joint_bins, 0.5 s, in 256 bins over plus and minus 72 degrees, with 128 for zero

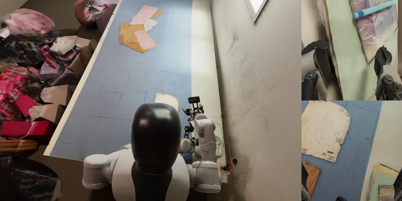R joints -76 -65 93 -131 -65 5 78, 472 -265 261, 83 12 -55, 17 -99 3, 120. L joints -130 115 169 -53 2 31 -5, 307 -352 36, 37 -70 -61, -23 -71 67, 58. Camera -111 -5 1241, 54 3 -84, 4 -100 0

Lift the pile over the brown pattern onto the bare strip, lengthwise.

128 128 128 128 128 128 128 255 129 129 125 125 144 140 116 123
